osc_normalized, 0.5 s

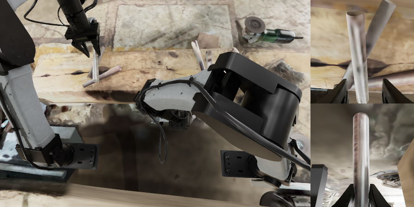R 146 -109 -35, -3 -60 -80, 100 -3 -2, 17. L 365 258 58, -35 -6 -93, 19 -98 -1, 38. Camera 47 2 533, 27 3 -96, 4 -100 -2

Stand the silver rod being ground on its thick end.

[0.004, 0.026, -0.034, 0.018, -0.013, 0.000, 1.00, -0.034, -0.007, -0.069, -0.010, 0.048, 0.002, 0.25]
